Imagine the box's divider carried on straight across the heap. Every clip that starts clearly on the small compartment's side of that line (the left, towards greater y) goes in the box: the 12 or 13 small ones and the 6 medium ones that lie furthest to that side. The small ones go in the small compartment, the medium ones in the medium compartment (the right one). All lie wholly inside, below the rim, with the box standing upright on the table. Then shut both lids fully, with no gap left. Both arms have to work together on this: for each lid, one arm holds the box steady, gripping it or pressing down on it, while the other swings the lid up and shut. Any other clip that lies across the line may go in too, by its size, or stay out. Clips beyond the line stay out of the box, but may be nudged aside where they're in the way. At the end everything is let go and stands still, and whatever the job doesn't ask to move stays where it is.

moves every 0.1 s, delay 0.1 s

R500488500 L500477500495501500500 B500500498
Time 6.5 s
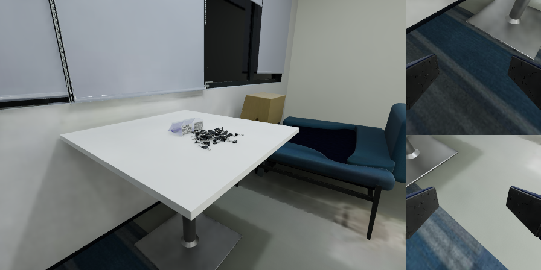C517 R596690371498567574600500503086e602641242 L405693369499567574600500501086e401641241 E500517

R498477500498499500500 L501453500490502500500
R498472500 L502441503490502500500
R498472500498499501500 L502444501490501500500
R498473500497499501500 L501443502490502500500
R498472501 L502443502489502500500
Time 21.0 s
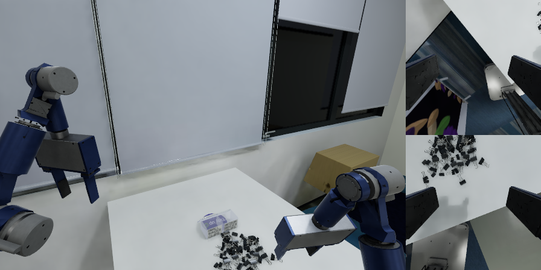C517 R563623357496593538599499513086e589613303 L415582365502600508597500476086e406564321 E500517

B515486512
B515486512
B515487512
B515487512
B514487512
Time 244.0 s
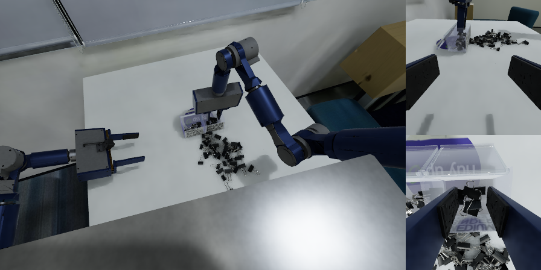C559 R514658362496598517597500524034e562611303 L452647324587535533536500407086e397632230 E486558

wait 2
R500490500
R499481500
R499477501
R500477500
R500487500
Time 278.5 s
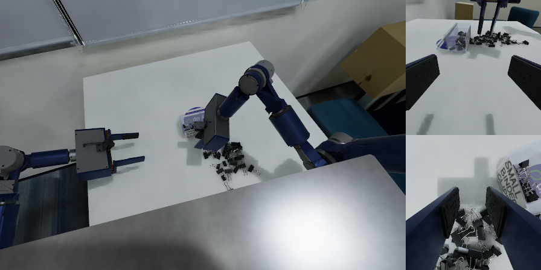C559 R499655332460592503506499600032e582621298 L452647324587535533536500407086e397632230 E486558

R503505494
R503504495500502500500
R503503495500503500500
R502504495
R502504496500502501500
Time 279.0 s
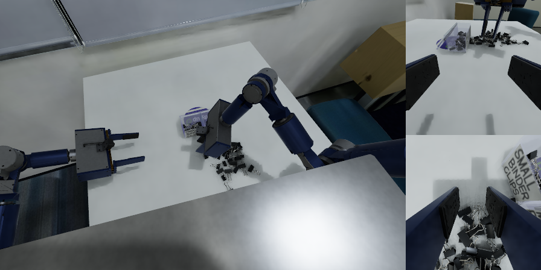C559 R501657329459591505510500599032e584624295 L452647324587535533536500407086e397632230 E486558

R502503497
R502502497500502500500
R501502497
R502503497
R502502497500502500500
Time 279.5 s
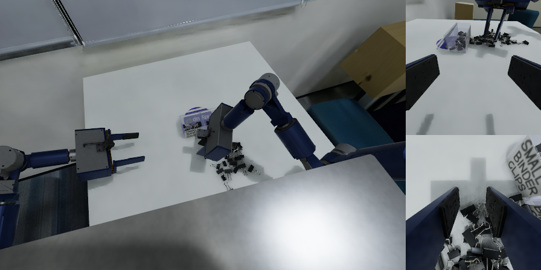C559 R501658327459591506513500599032e585625292 L452647324587535533536500407086e397632230 E486558

R502502497
R501502496500501501500
R501503497500502501500
R502503497
R502502497
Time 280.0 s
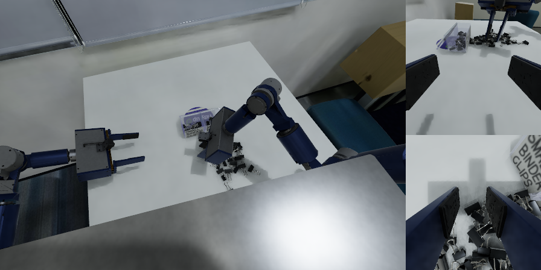C559 R502660325458591507516500599032e587627290 L452647324587535533536500407086e397632230 E486558

R501502497500501500500
hold
hold
hold
hold
R501501501500500500468
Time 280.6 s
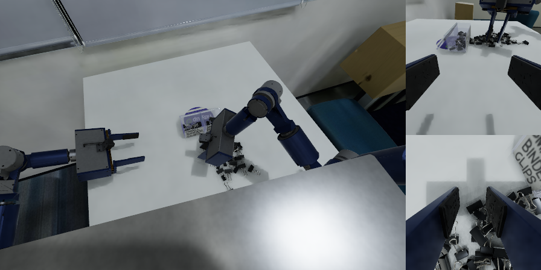C559 R503660325458591508517500598032e588627289 L452647324587535533536500407086e397632230 E486558

R501503502500500500468
R501504502500500500490
R500503501
R500504500
R500504500
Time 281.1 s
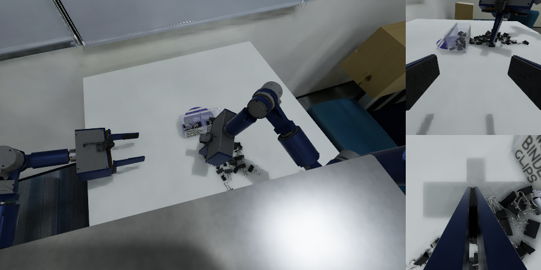C559 R503662325458590508518500598000e588628288 L452647324587535533536500407086e397632230 E486558

R501504500
R500502500
R500503500
R500504501
R500504500
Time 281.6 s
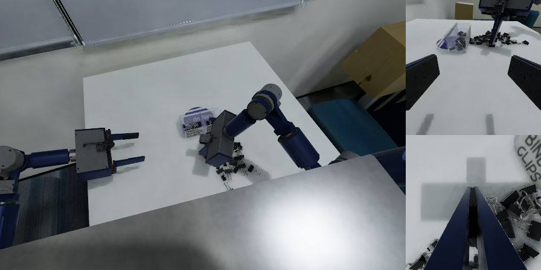C559 R503663325458590508518500598000e589628288 L452647324587535533536500407086e397632230 E486558

R500500500
R500500500
R500500500
R500499500
R501498500
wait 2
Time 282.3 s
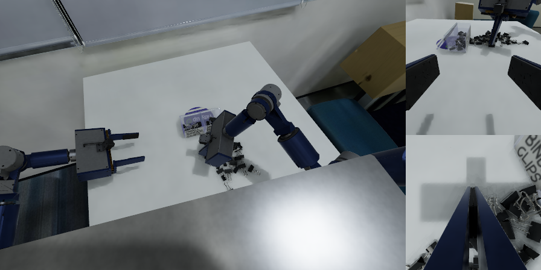C559 R502663325458590508518500598000e589628288 L452647324587535533536500407086e397632230 E486558

R499501498
R497501496
R497500496
R497500497
R497501497
R497501497
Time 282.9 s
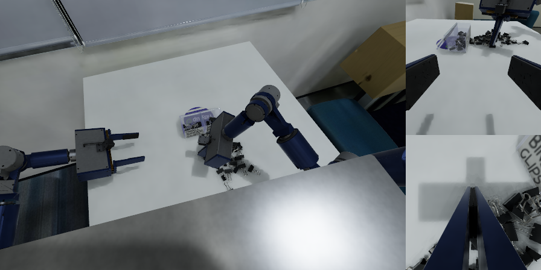C559 R502663324458590508517499598000e588628287 L452647324587535533536500407086e397632230 E486558

R498500497
R498500497
R499500497
R498500497
R497500497
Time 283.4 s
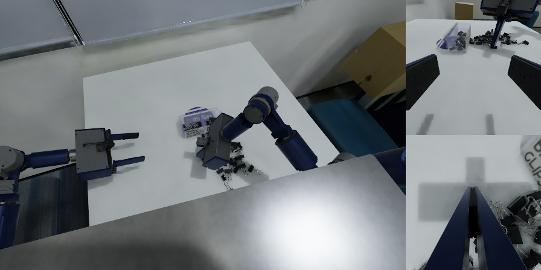C559 R500663323458590508517499598000e587628286 L452647324587535533536500407086e397632230 E486558

R497500497
R498501497
R499501498
hold
hold
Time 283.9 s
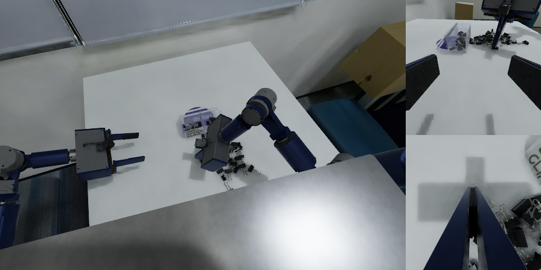C559 R499664322458590508517499598000e586628286 L452647324587535533536500407086e397632230 E486558

R500500499
hold
R500500500
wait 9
R501495499500496496500
R503491499499492493500
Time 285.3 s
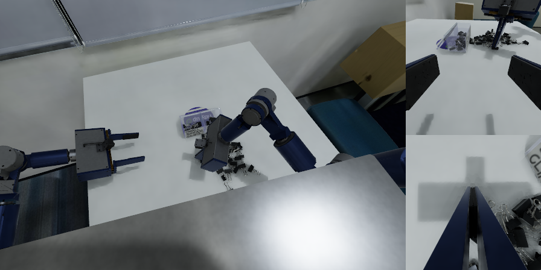C559 R499664321459591507517499599000e586628287 L452647324587535533536500407086e397632230 E486558

R503492500499490491533
R503496500500488489533
R501498500500493493515
R501498501500493493500
R504498500500489489500
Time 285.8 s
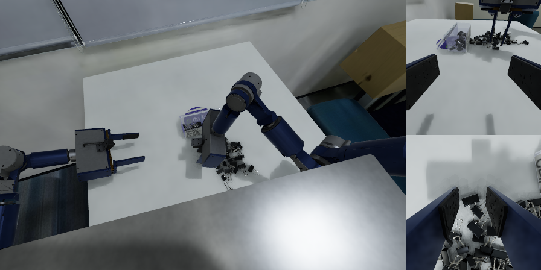C559 R501662321474597500500500600032e578621296 L452647324587535533536500407086e397632230 E486558

R504497500501487488500
R503497500502487488500
R503498501503487488500
R504498501503487489500
R502498500502493494500
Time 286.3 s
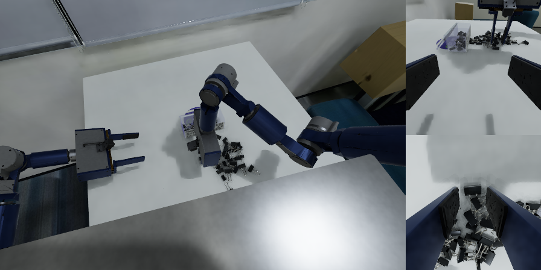C559 R504661321496600499477500597032e569614303 L452647324587535533536500407086e397632230 E486558

hold
hold
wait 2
R500499500499508503500
R501499501498516506500
R502500501499517507500
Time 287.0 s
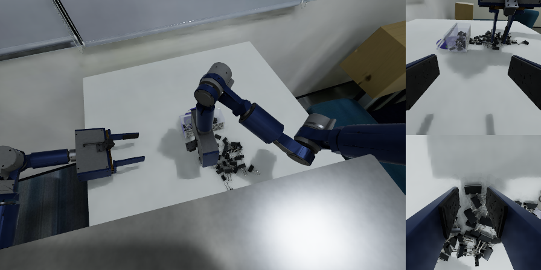C559 R504660321496600500480499598032e568613303 L452647324587535533536500407086e397632230 E486558

R502501501499517507500
R501500501500517507500
R502500501500518507500
R502500501501518507500
R502500501501517507500
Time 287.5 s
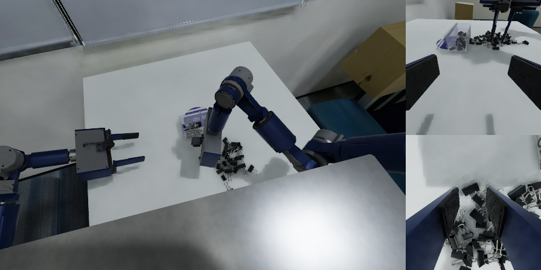C559 R504660321483599503514500599032e574620297 L452647324587535533536500407086e397632230 E486558

R502500501502517507500
R502500502502517507500
R502500501503517507500
R502500501503518507500
R502500501503518506500
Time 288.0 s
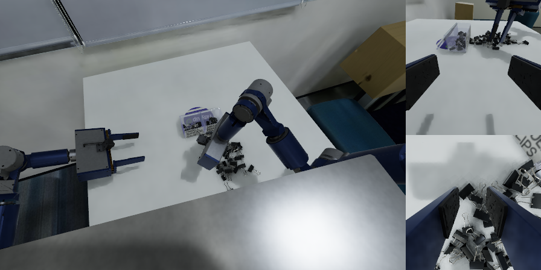C559 R505660322473595514545500589032e579627288 L452647324587535533536500407086e397632230 E486558

R502500502504517506500
R501500501503509503500
hold
hold
hold
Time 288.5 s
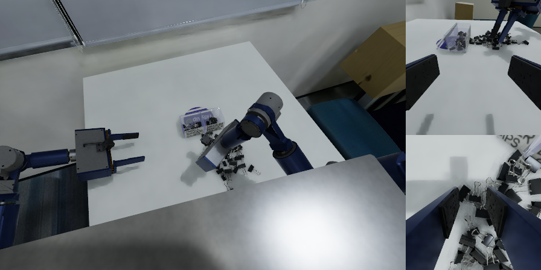C559 R506660322470593524562500579032e581630280 L452647324587535533536500407086e397632230 E486558

hold
R499501501500501501468
R498502502501502502467
R498503503501502502490
R499503503
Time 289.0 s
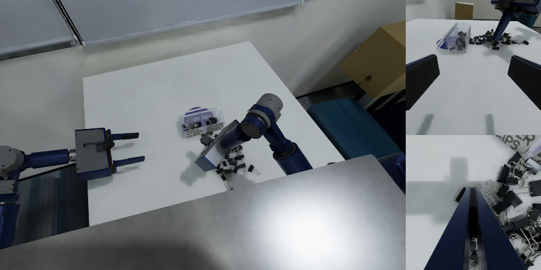C559 R505660323469592525562500578000e582630280 L452647324587535533536500407086e397632230 E486558

R499502502501501501500
R499503502502501501500
R499504502501501501500
R500502502
R500503501
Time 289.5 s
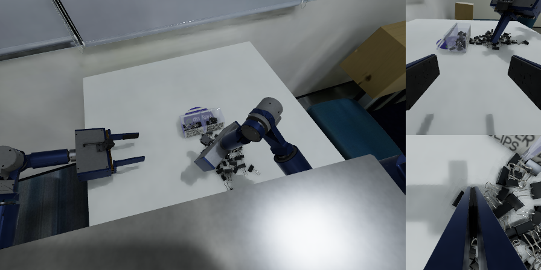C559 R505662324468591527564500577000e583631278 L452647324587535533536500407086e397632230 E486558

R500504500
R500504500
R500504500
R500504500
R500503500
